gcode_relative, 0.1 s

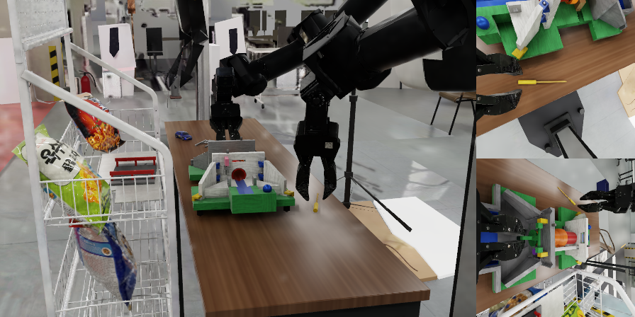R 454 -192 64, 7 80 -60, 100 -10 -1, 7. L 327 96 56, -13 -30 -95, -92 40 0, 27. Camera 698 1046 438, -20 -94 -29, -98 21 0

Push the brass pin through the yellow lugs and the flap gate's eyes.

T1 G91 G1 X0.0 Y0.6 Z-0.3 A-0.1 B-0.3 C0.4 S0.0
T2 G91 G1 X0.0 Y0.0 Z0.0 A0.0 B0.0 C0.0 S27.0
